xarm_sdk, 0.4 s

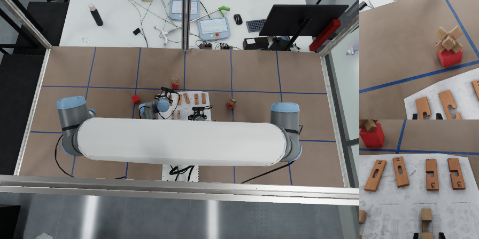R 357 -107 75, 55 4 -84, 6 -100 -1, 29. L 476 144 120, 55 8 -83, -19 -96 -22, 28. Camera -181 -4 1635, 30 1 -95, 3 -100 -1
right.set_servo_cartesian([356.6, -107.1, 75.2, -179.5, -33.1, 3.4])
right.set_gripper_position(281)
left.set_servo_cartesian([476.4, 144.0, 119.8, -165.1, -30.8, -19.0])
left.set_gripper_position(271)

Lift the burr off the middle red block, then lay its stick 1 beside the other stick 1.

right.set_servo_cartesian([356.6, -107.1, 75.3, -179.5, -33.1, 3.4])
right.set_gripper_position(274)
left.set_servo_cartesian([502.3, 161.3, 135.7, -162.5, -29.8, -23.1])
left.set_gripper_position(273)
